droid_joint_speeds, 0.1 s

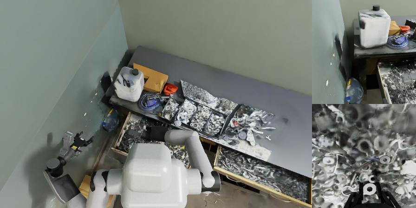R joints 50 -2 -109 -57 77 53 -16, 303 65 -179, 5 2 -100, 90 -42 3, 25. L joints 44 17 -59 -120 -14 25 -69, 268 426 159, 77 -31 -56, -39 -92 -3, 70. Camera -18 -11 1293, 40 0 -91, 0 -100 0

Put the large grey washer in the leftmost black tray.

[0.06, 0.11, 0.11, -0.26, 0.12, 0.14, -0.17, 0.72, 0.00, 0.00, 0.00, 0.00, 0.00, 0.00, 0.00, 0.00]
